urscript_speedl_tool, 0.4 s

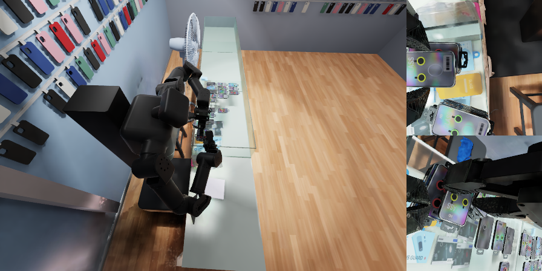R 23 1004 593, -18 64 75, 97 -1 24, 0. L -4 985 645, 0 100 0, 15 0 99, 54. Camera 1208, 0 85 53, 100 0 0

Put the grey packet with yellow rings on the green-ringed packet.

speedl(in_tool([0.000, 0.000, 0.000, 0.00, 0.00, 0.00]), a=5) # right
rq_move(255) # right
speedl(in_tool([0.055, 0.112, -0.001, 0.01, 0.00, 0.22]), a=5) # left
rq_move(128) # left
